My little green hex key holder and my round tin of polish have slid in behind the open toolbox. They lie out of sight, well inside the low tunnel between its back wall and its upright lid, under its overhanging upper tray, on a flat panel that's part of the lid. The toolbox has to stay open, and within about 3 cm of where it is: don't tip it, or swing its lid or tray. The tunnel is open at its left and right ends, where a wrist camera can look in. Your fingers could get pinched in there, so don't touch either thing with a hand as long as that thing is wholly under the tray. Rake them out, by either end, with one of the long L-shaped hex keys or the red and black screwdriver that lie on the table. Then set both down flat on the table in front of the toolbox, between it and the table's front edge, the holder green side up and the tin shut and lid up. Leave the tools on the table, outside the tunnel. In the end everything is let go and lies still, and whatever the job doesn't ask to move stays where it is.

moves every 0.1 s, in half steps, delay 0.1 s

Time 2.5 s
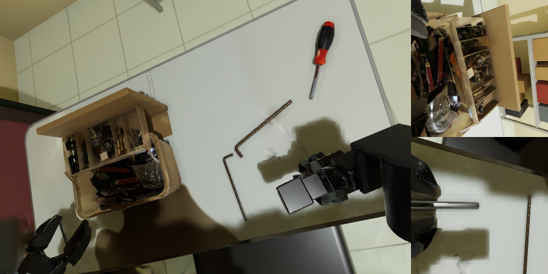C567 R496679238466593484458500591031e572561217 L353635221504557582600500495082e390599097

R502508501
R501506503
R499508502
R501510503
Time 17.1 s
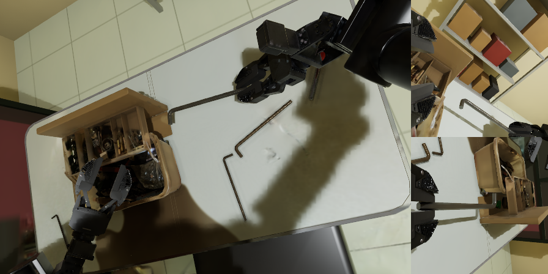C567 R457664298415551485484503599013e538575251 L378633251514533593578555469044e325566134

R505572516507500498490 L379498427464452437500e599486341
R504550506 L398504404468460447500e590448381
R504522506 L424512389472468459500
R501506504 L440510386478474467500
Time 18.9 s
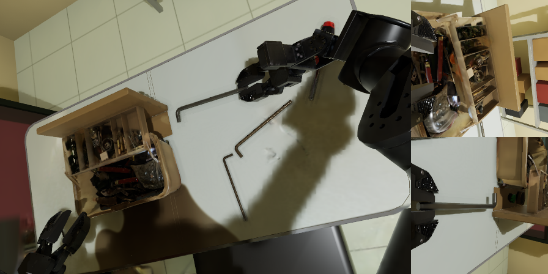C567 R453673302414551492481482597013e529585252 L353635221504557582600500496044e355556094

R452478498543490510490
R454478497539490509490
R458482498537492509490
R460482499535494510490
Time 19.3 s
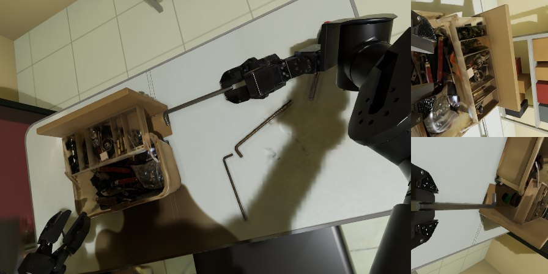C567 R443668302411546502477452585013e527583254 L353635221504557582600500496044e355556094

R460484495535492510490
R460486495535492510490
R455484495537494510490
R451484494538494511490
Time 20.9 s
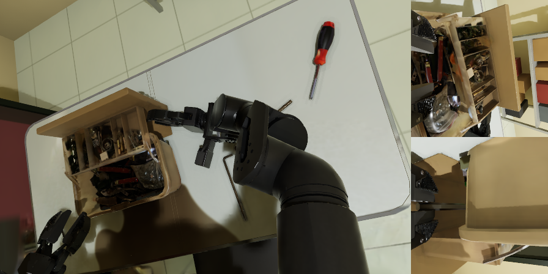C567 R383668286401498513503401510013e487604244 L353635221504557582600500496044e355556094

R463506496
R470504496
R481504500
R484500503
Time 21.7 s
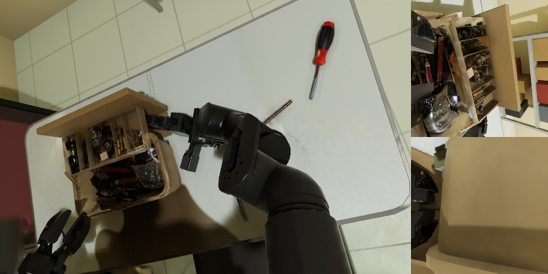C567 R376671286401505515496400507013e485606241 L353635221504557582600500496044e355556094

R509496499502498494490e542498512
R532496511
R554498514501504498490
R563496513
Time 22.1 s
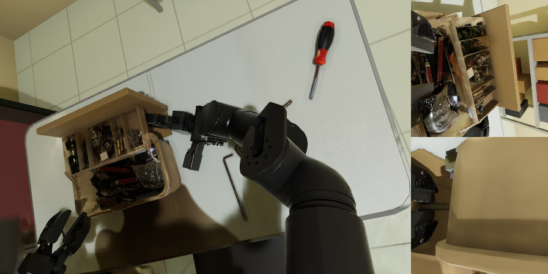C567 R384670287401508515493400506013e497603245 L353635221504557582600500496044e355556094

R569496515491506495490
R569496515480508489490
R562494515467508485490
R560494516458508481490
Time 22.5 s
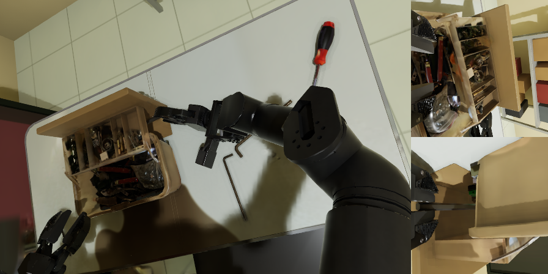C567 R397670290404520518485405526013e512598249 L353635221504557582600500496044e355556094

R558494516458508481490
R559494518458508481490
R562494517460508482490
R567494521462508483490
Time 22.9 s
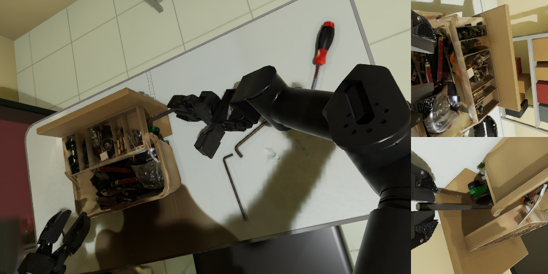C567 R410669293409539514475421556013e524591250 L353635221504557582600500496044e355556094

R569496520475508487490
R572496518487508494490
R574500513492508497490
R576502511499506497490
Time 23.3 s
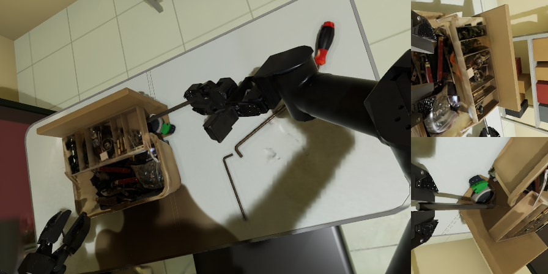C567 R423668297411544515475428564013e533587249 L353635221504557582600500496044e355556094

R576504511499506497490
R575504515498508499490
R574504519496510499490
R576510520494512498490
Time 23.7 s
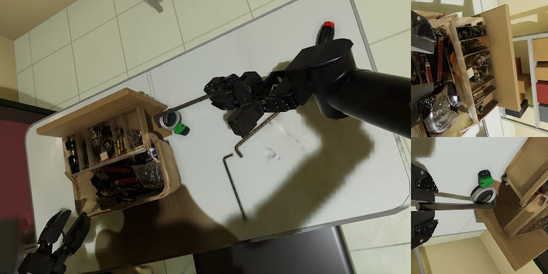C567 R438668300412544519478429567013e540585246 L353635221504557582600500496044e355556094

R577512522492510497490
R575512522489508496490
R577510528487506495490
R578510531484504497490
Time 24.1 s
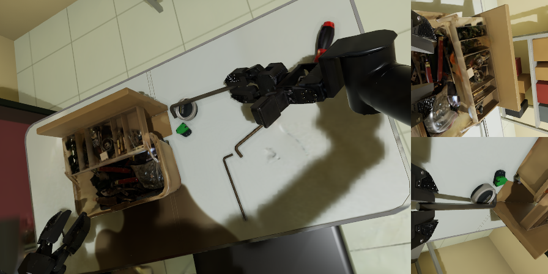C567 R452669304414547519481435573013e544584244 L353635221504557582600500496044e355556094

R565510526486504497490
R552512522491502497490
R526508509
R513506506
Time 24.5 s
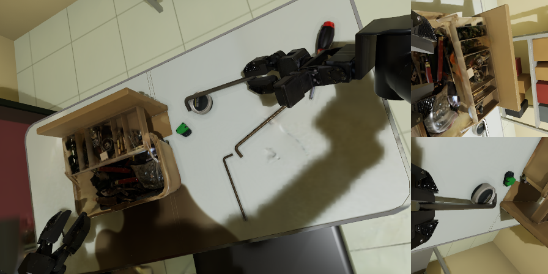C567 R462670308415549517481441578013e543585244 L353635221504557582600500496044e355556094

R502502501
hold
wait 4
R497492508493498502490
R495484515486494504490
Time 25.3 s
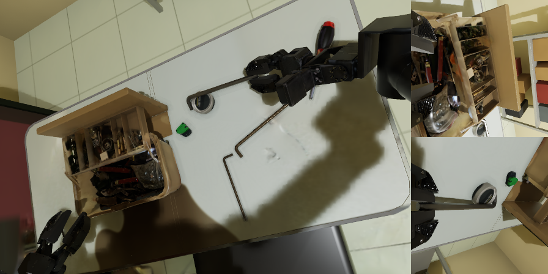C567 R462670308414550515481443580013e542586244 L353635221504557582600500496044e355556094

R497486520476510509490
R506498521465526509490
R506516496454544510490
R498522480452558511490
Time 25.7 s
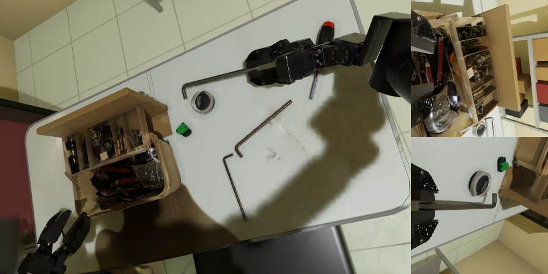C567 R464669313415548524508467594013e545585242 L353635221504557582600500496044e355556094

R479512461450560510490
R459500459449560512490
R455500465463544510490
R460508476475528506490
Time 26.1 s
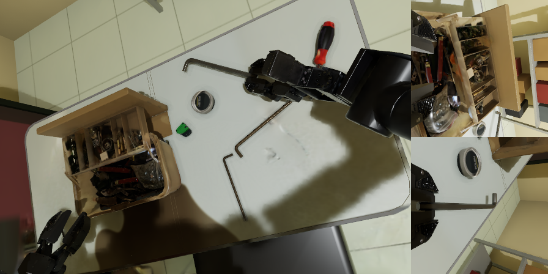C567 R459672308425552540545497589013e552581239 L353635221504557582600500496044e355556094

R480524491488514504490
R489536494
R501542498
R504536501
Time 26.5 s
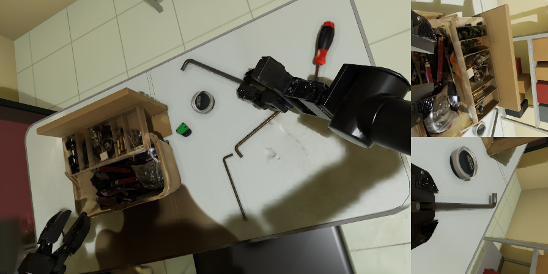C567 R457678307426553542551502586013e550584239 L353635221504557582600500496044e355556094

R502518501501500498524
R503506499501500498524
R501502498500498500521
R501504496500498500509
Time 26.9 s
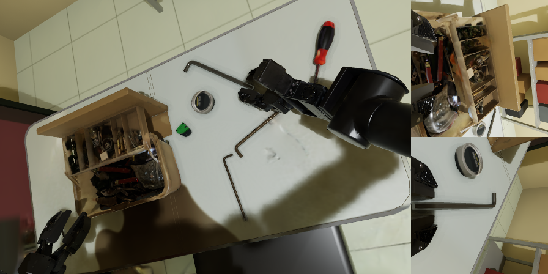C567 R456679307426553542550502586034e549586239 L353635221504557582600500496044e355556094

R503506499
R503506497
R503504499
R503504499
hold
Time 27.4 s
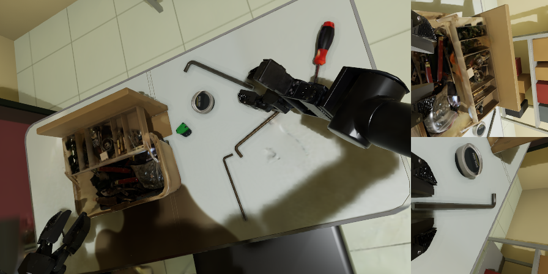C567 R457680307426553542550502586036e549586239 L353635221504557582600500496044e355556094

hold
hold
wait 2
R498484499
R498466499
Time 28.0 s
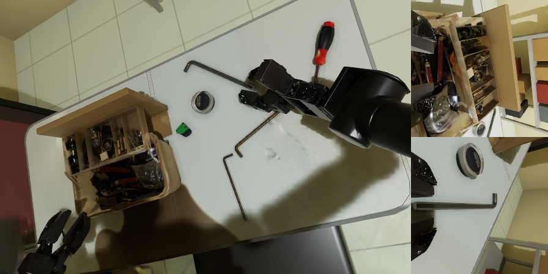C567 R457680307426553541550502587036e549584240 L353635221504557582600500496044e355556094

R482448498499496491540
R462442493495490484540
R417456482491476471538
R391484473487466458520
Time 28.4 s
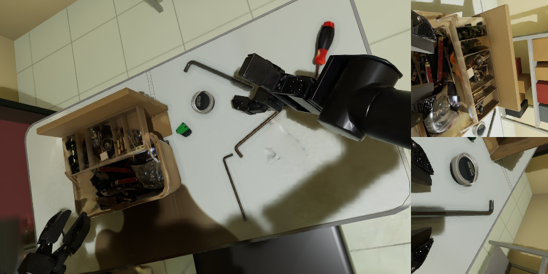C567 R451674304432566532543500590073e545578245 L353635221504557582600500496044e355556094

R375490470488462456509
R388494476488466454500
R425498489493478466500
R454494499496486480500
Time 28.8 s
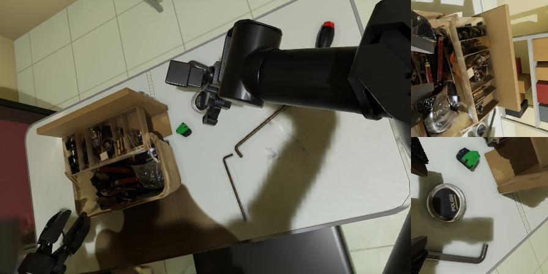C567 R427673297451587509518500598083e523572258 L353635221504557582600500496044e355556094

R490502505498496489500
R494498504
R504500506
hold
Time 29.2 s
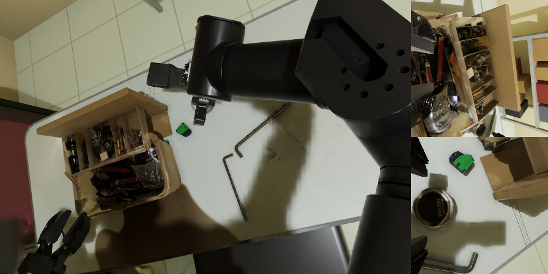C567 R426674297454588508517500598083e516571260 L353635221504557582600500496044e355556094

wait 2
R494508504
R487518506
R485538501
R487550500
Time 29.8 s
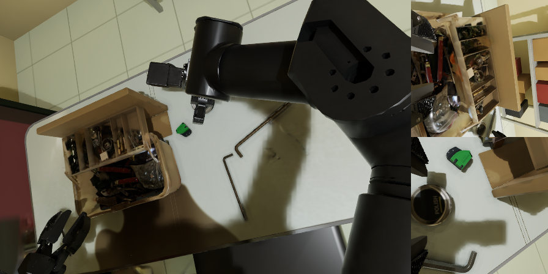C567 R423678298454588509518500598083e513574260 L353635221504557582600500496044e355556094

R496544499
R500530500
R500514500500500500475
R499506497500500500475
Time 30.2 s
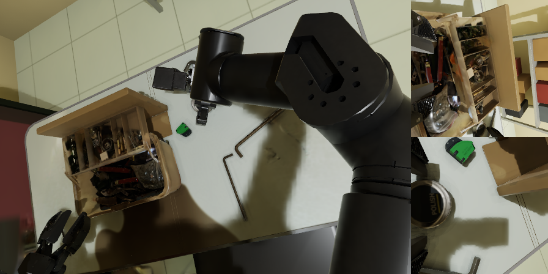C567 R423683298454588508518500598074e511577260 L353635221504557582600500496044e355556094

R499500497500500500478
R499500497500500500489
R498496499502500501490
R498496499502500501490
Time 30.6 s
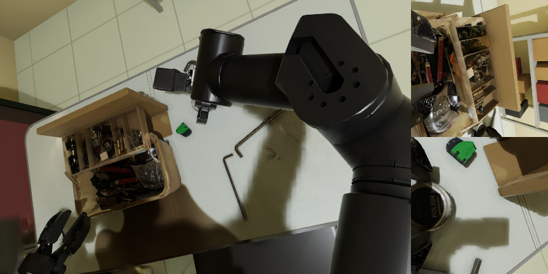C567 R423683298454589509518499598068e511577260 L353635221504557582600500496044e355556094

R498496499499498502490
R497496501
R499498502
hold
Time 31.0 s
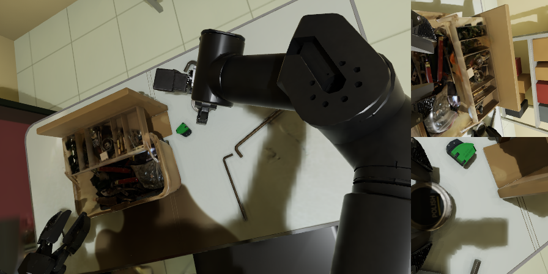C567 R423683298454588508517500599068e512576260 L353635221504557582600500496044e355556094

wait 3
R500482500
R500464500
R503452478
R506450451
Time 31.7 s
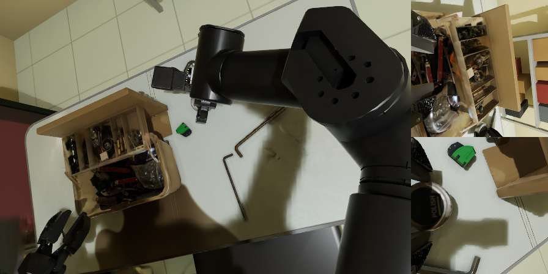C567 R425678297454588509518499598068e516574259 L353635221504557582600500496045e355556094

R517470408
R524488381
R528500362
R527500359
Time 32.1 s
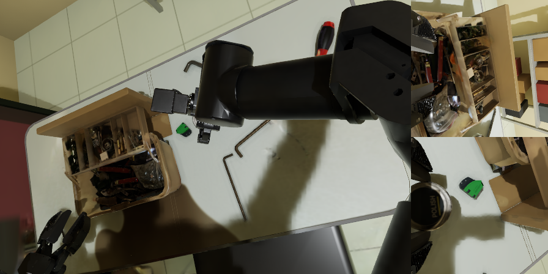C567 R430674277454588510518498598069e527573257 L353635221504557582600500496045e355556094

R529498360
R531500360
R528504357
R523502358
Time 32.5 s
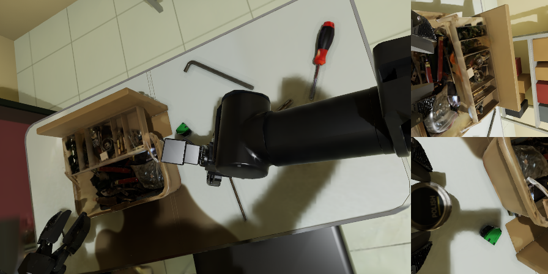C567 R436674251454588510518498598069e535577253 L353635221504557582600500496045e355556094

R498500358
R476500361
R439500376
R417502391
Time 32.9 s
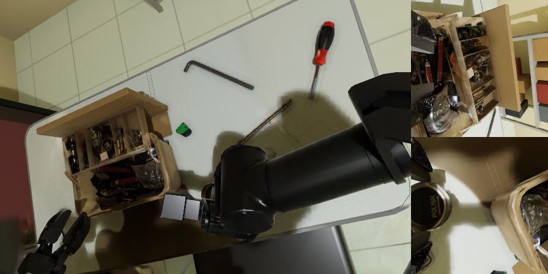C567 R430674222454588509517499598069e525586251 L353635221504557582600500496045e355556094

R394500421
R383500441
R376500453500498500490
R376500455
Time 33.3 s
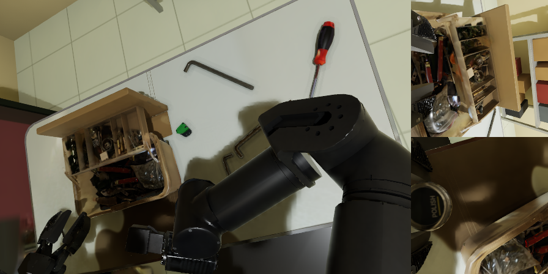C567 R409674210454588508516500599069e503595251 L353635221504557582600500496045e355556094

R384502462
R393506466
R433528479
R469546492
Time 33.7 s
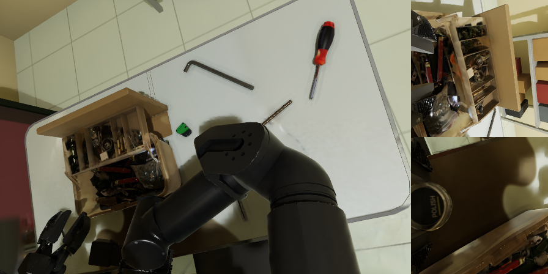C567 R388675203453588508515500599069e484599246 L353635221504557582600500496045e355556094

R495548496e503534473
R500534494e508534475
R500516494498502499514
R499504497498502499514
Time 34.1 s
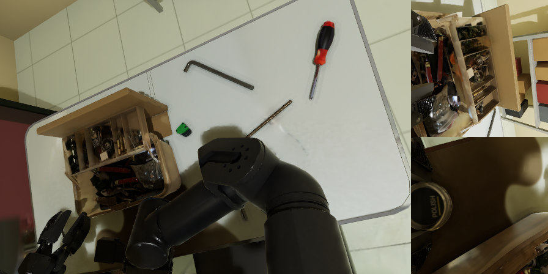C567 R388683203454588508516499599069e482604242 L353635221504557582600500496045e355556094

R498500499499500502512
R498500499499500502506
hold
R502500494
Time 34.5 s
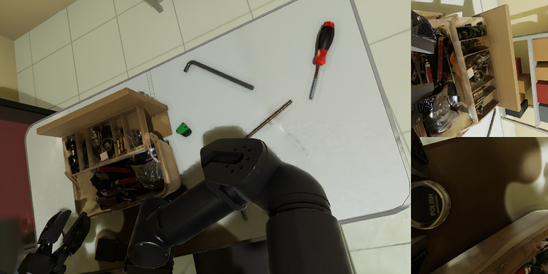C567 R387683203454588509516499599082e483604242 L353635221504557582600500496045e355556094

hold
hold
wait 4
R500484500
R500468500
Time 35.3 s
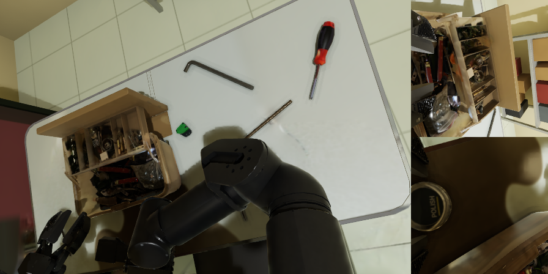C567 R388681202454588508516500599082e484603243 L353635221504557582600500496045e355556094

R511450510502500501482
R530440519501500503482
R566460531501500504485e581494523
R595482539502500505493e615496523
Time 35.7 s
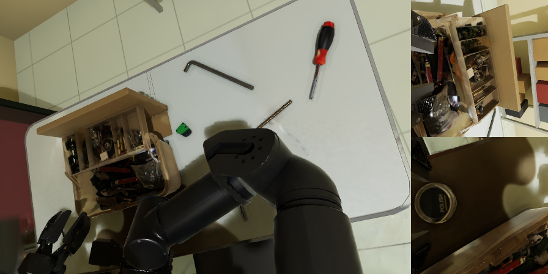C567 R395673206452588509516499599065e493601246 L353635221504557582600500496045e355556094

R614496539501500504500
R615494535
R614496543501500504500
R612496549500500506500
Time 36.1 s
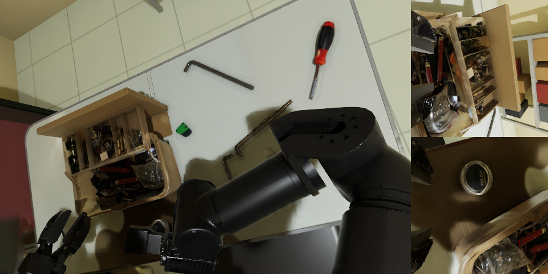C567 R419673216450586509517499599064e519596248 L353635221504557582600500496045e355556094

R595496569500500506500
R574496591502500507500
R529496613504502508500
R495498621502502505500
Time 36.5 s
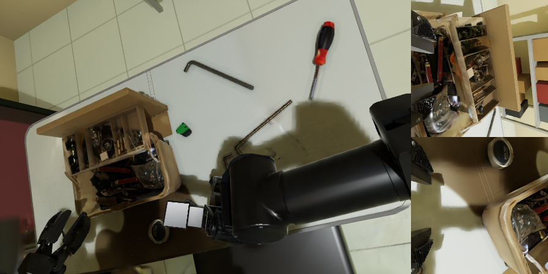C567 R434672232445583508516501599064e539586247 L353635221504557582600500496045e355556094

R460496628504504506500
R443496629505504504500
R433496621502502505500
R434496623502504505500
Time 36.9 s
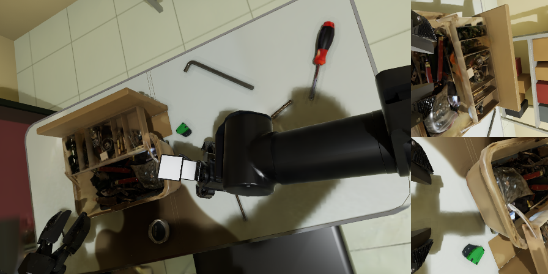C567 R423672255442581509516501599064e534583251 L353635221504557582600500496045e355556094

R441498617505504504500
R441496611505502504500
R459498581
R474496557
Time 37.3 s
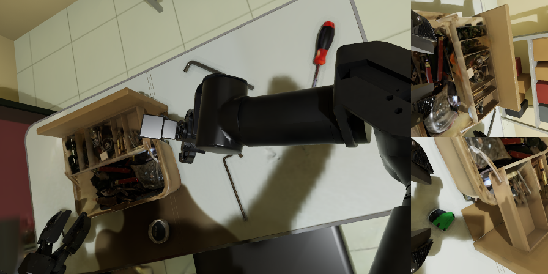C567 R411672275440579511517500599064e523582255 L353635221504557582600500496045e355556094

R489498526
R495496513
R500498506
R498498506
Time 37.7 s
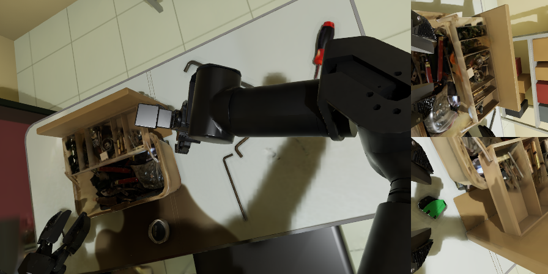C567 R410672278440579511517499598064e521582256 L353635221504557582600500496045e355556094

R499498504
R499498504
R499498504
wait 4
R493510502
R484520503
R484540499
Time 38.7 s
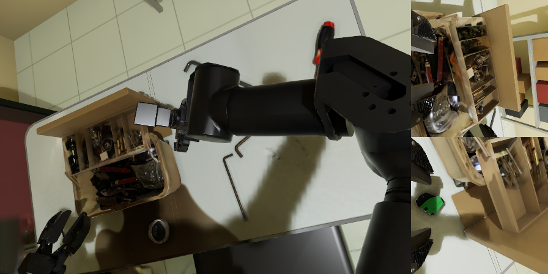C567 R408674279440579512518498598064e518584256 L353635221504557582600500496045e355556094

R489556496
R499552496
R504538495
R503518497497500501460
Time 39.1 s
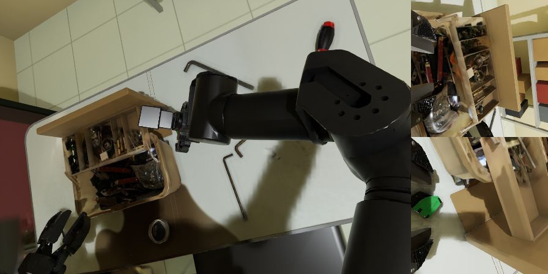C567 R406681279440579512518499598064e515587255 L353635221504557582600500496045e355556094

R504510493497500501460
R505506498500500500467
R505506498501500498485
R504506495499500497485
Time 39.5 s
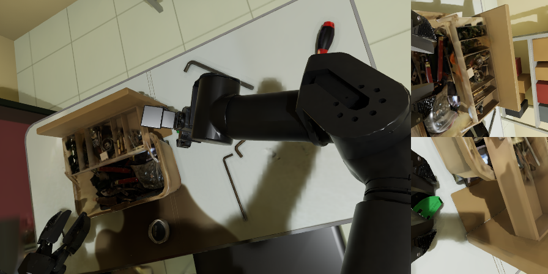C567 R406681279439578512518499598040e515587255 L353635221504557582600500496045e355556094

R504506495498500499485
R504506495
R504506495
R503504497
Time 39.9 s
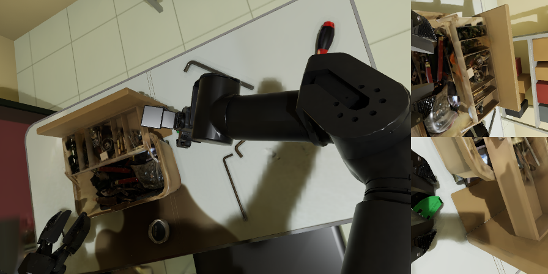C567 R406681279439578511518499598040e516587255 L353635221504557582600500496045e355556094

R503504497
R503504497
R503504497
R503504497
R503504497
R503488497
R503472497
R506454481
R507438467
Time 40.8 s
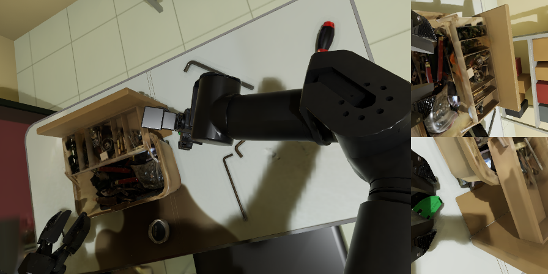C567 R409679276441580511518500598040e519586255 L353635221504557582600500496045e355556094

R518454430
R529474404
R538490382
R540492376
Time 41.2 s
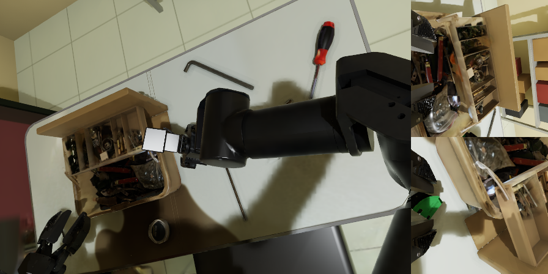C567 R417674259440579512518499598040e528585252 L353635221504557582600500496045e355556094

R534490376
R528490374
R510490372499496502490
R494490371
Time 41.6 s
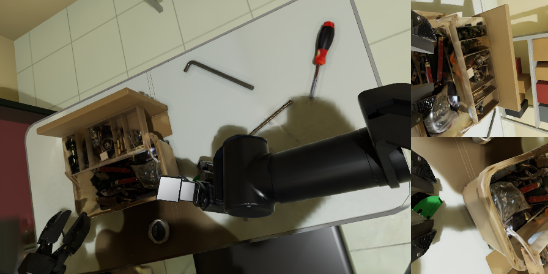C567 R423674231441580512518498598040e531592247 L353635221504557582600500496045e355556094

R454490381
R427492392
R413496420
R414502441
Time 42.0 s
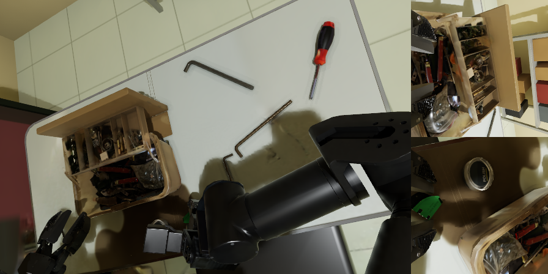C567 R412674211440580510516500599040e522600245 L353635221504557582600500496045e355556094

R445522470
R473538493
R492540504
R493526502
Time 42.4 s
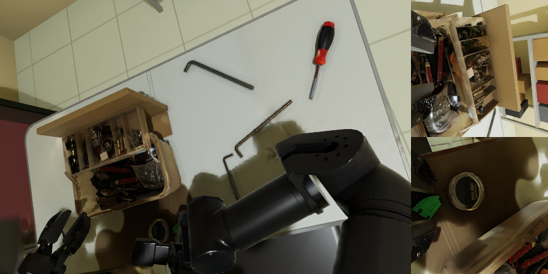C567 R406681206440579510516499599040e512607243 L353635221504557582600500496045e355556094

R494510504499500502514
R498504506500500500514
R500502506500500500511
R495496509501502503505
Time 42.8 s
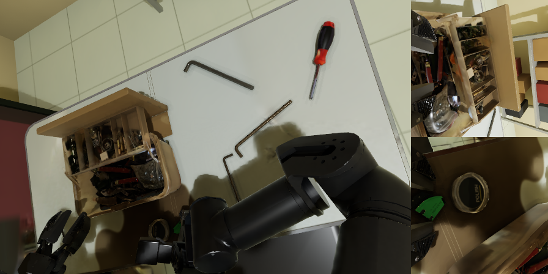C567 R405682205440580509515500599051e512608242 L353635221504557582600500496045e355556094

R494494511
R495494509
R496496507
R496496507
